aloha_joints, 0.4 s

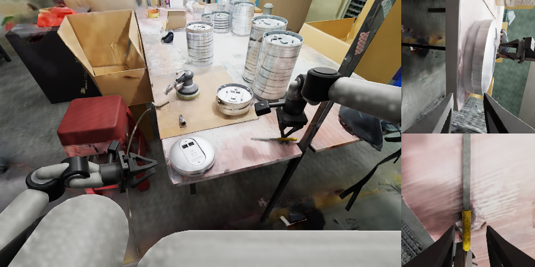R joints -47 48 -52 -104 -20 46 -79, 525 -202 44, 0 1 -100, 100 -9 0, 33. L joints 31 62 24 -120 131 60 2, 393 208 30, 43 -84 -34, 15 -30 94, 32. Torso joints 465. Base. Camera 64 62 505, 70 1 -71, 1 -100 -1
[0.535, 1.078, 0.425, -2.092, 2.287, 1.048, 0.029, 0.35, -0.820, 0.833, -0.911, -1.818, -0.355, 0.805, -1.373, 0.37, 0.465, 0.000, 0.000, 0.000]

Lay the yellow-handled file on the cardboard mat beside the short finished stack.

[0.530, 1.078, 0.420, -2.092, 2.287, 1.047, 0.027, 0.36, -0.817, 0.831, -0.911, -1.817, -0.357, 0.803, -1.376, 0.38, 0.465, 0.000, 0.000, 0.000]
